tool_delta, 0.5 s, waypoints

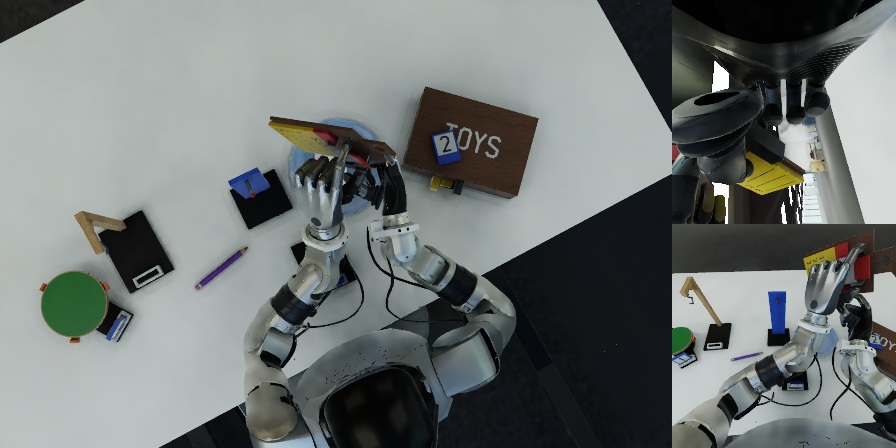R 27 1103 167, -82 -46 33, -33 -9 -94, 38, tips -8 -65 138, -8 -117 135, 5 -76 88, 19 -80 86, 30 -85 75. L 25 1031 168, 52 -7 85, -36 -92 15, 58, tips -8 61 138, -8 134 134, 7 79 84, 22 81 85, 36 82 77. Camera 1339, 0 100 7, 100 0 0

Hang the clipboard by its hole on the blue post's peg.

R502498505499500500493t500499500i501503500m500500500l500500500 L500500500500500500456t500500500i500500500l500500500
